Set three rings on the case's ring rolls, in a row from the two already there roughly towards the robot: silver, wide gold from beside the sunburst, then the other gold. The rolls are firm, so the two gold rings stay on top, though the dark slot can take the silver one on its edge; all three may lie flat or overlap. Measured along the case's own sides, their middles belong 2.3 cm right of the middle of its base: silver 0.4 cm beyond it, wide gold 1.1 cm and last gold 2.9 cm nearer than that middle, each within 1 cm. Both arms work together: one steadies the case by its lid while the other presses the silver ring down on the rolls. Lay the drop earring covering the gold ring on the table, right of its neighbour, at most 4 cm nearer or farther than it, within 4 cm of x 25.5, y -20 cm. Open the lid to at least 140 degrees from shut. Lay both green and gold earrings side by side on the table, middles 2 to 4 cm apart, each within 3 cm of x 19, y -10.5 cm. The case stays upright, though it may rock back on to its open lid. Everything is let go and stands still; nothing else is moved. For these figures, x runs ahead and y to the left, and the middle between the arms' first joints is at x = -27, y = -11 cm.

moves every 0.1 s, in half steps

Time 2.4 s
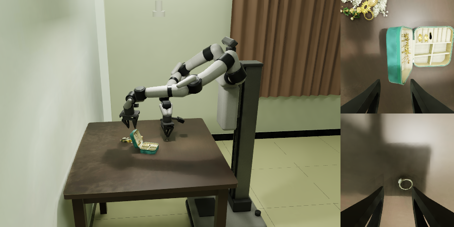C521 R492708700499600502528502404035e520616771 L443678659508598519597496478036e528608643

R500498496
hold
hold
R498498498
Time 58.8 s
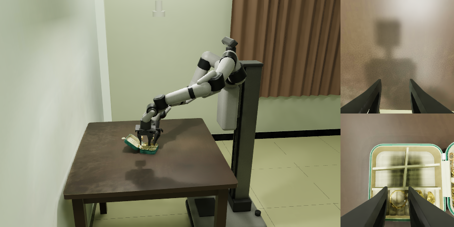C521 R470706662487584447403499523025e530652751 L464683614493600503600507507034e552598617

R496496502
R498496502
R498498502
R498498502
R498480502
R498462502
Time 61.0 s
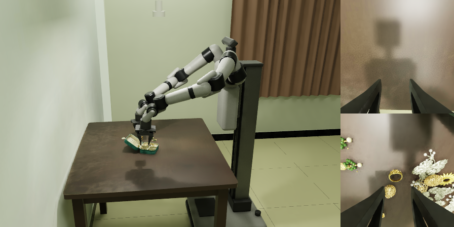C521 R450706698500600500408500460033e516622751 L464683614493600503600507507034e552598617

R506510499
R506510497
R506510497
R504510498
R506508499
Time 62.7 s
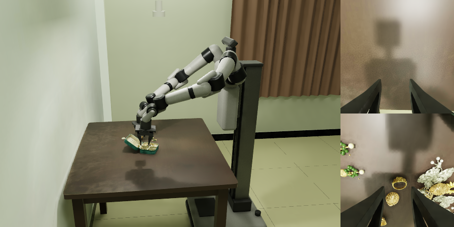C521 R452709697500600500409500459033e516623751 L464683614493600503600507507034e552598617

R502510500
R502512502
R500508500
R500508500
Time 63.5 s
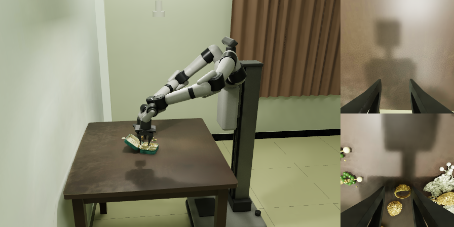C521 R453713698500600501409501459033e517625749 L464683614493600503600507507034e552598617

R496504498
R500500500500500500500
hold
hold
hold
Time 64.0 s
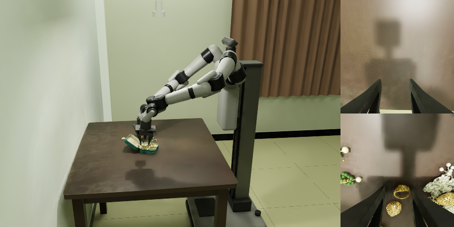C521 R453713698500600502409501458032e517625749 L464683614493600503600507507034e552598617

R498500500500502500481
R498500498500500500482
R500500500498500500490
R500500502500500500495
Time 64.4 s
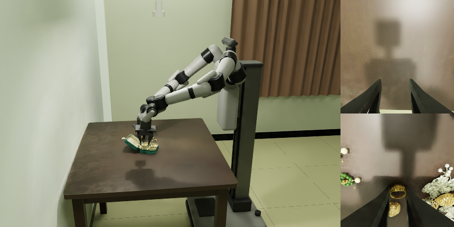C521 R453713697499600502409500458019e517625749 L464683614493600503600507507034e552598617

R500492500500500500495
R500484502500500500495
R498466500500500500505
R495452506
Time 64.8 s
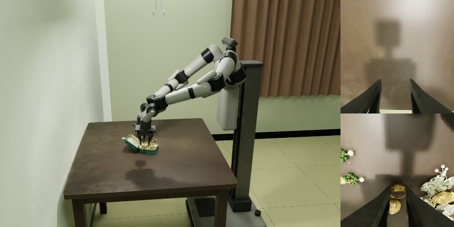C521 R453710696500600500409500458019e517624750 L464683614493600503600507507034e552598617

R493464507
R495486508
R501500508
R503502508
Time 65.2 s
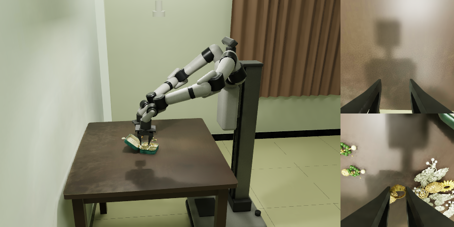C521 R452706696499600500409499458019e516622752 L464683614493600503600507507034e552598617

R503502508
R501502508
hold
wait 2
R507484491500498500500
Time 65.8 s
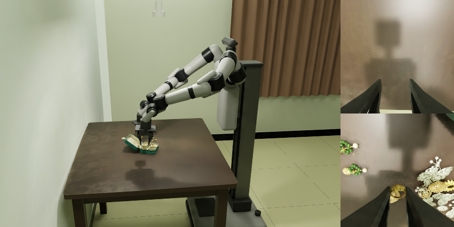C521 R453706697500600501409500458019e516622752 L464683614493600503600507507034e552598617

R514470479500494500500
R527462453504472502500
R537464436507454507500
R546476428507440509500
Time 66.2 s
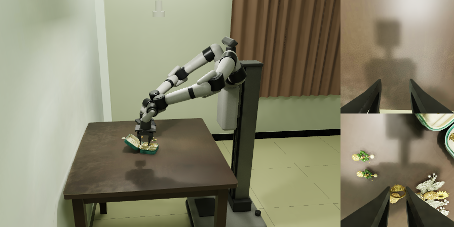C521 R459701689498600505420501440019e516618751 L464683614493600503600507507034e552598617

R547480421507436509500
R542486424507434511500
R544488424507434511500
R547490421503438510500
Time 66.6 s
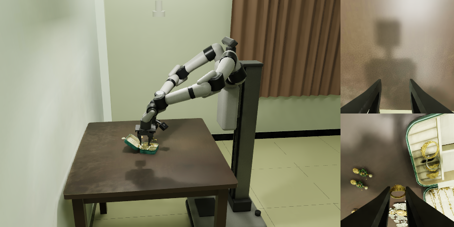C521 R468699676489599508453502412019e516616746 L464683614493600503600507507034e552598617

R547490415501442510500
R540500426499460508500
R532510441497478506500
R515520471498492502500
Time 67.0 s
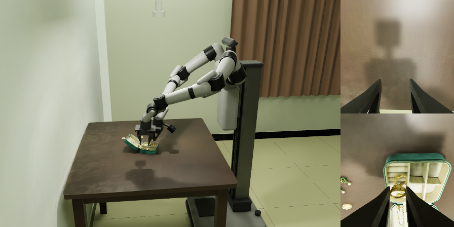C521 R475699664483598505475501403019e516616740 L464683614493600503600507507034e552598617

R509528489
R502524496
R505518492
R505512487
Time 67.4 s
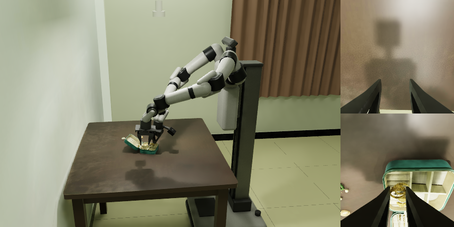C521 R475703665483598506474501403019e517618739 L464683614493600503600507507034e552598617

R505510490
R505506492
R505504492
R503502492
R503504492
R503502492
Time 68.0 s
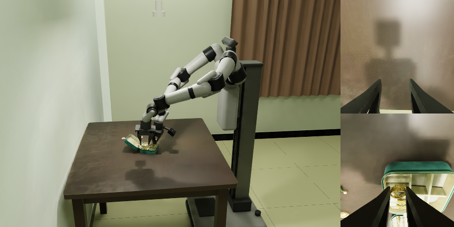C521 R475704664483598506474501403019e517618739 L464683614493600503600507507034e552598617

R503502492
R503500492
R503500494
hold
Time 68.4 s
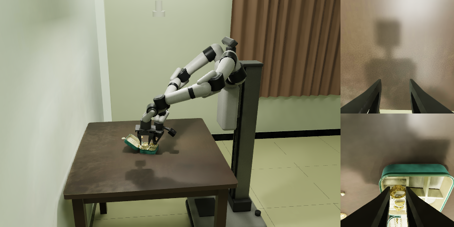C521 R475704663483598505475501403019e517619738 L464683614493600503600507507034e552598617

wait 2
R500504500
R500510500
R500510500
R500508500
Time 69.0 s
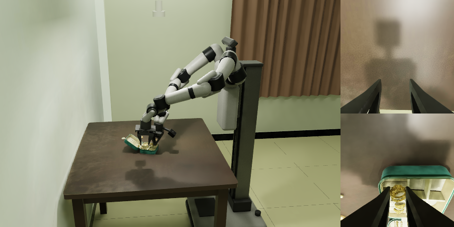C521 R475706663483598505475500403019e517620738 L464683614493600503600507507034e552598617

R500504498
hold
hold
hold
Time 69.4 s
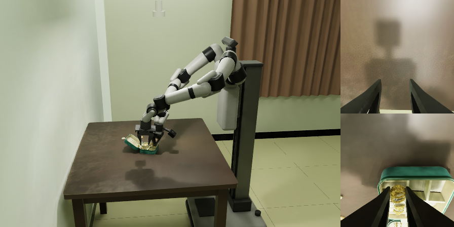C521 R475706663483598505475500403019e517620738 L464683614493600503600507507034e552598617

R500500500500500500514
R500500500500500500505
R500498500
hold
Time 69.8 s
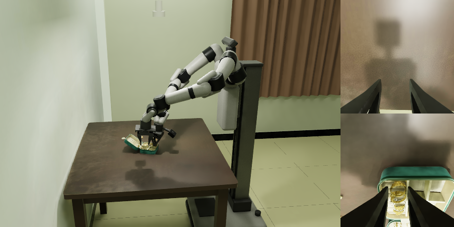C521 R475706663483598505475500403024e517619738 L464683614493600503600507507034e552598617

R502478502
R500458502
R501434528500506498500
R500424560499516494500
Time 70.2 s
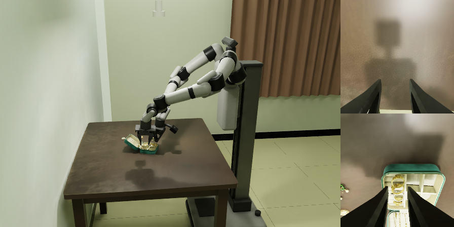C521 R478698664485599503476499403024e516616743 L464683614493600503600507507034e552598617

R498436596497526488528
R498454616498532486528
R495466608497530488517
R494470590497522492500
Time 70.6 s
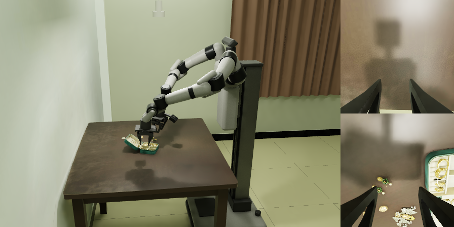C521 R481692683496600503461501408051e516610761 L464683614493600503600507507034e552598617

R494474560498514498500
R492476539498508500500
R490484521
R493488507
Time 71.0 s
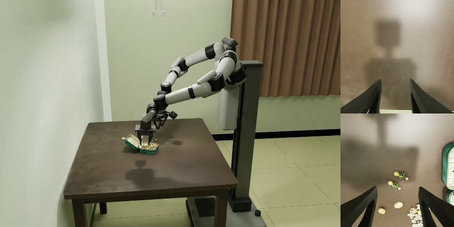C521 R481690691497600503457502410051e518607767 L464683614493600503600507507034e552598617

R492488499
R492488497
R492488499
R492488499
R492490497
R494492497
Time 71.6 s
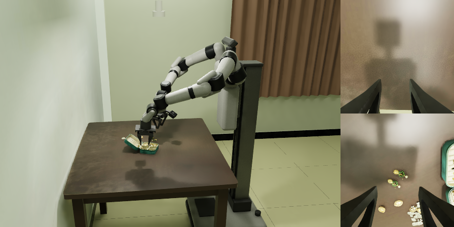C521 R481689691497600503456501410051e518607768 L464683614493600503600507507034e552598617

R498496498
hold
hold
hold
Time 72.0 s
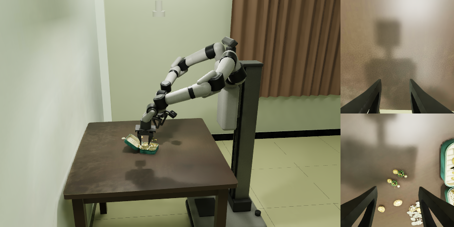C521 R481689690497600503456501410051e518607768 L464683614493600503600507507034e552598617

hold
hold
hold
hold
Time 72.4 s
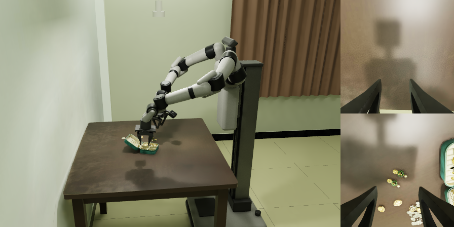C521 R481689690497600503456501410051e518607768 L464683614493600503600507507034e552598617

hold
hold
hold
hold
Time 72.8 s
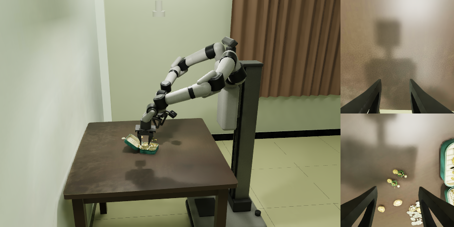C521 R481689690497600503456501410051e518607768 L464683614493600503600507507034e552598617

done
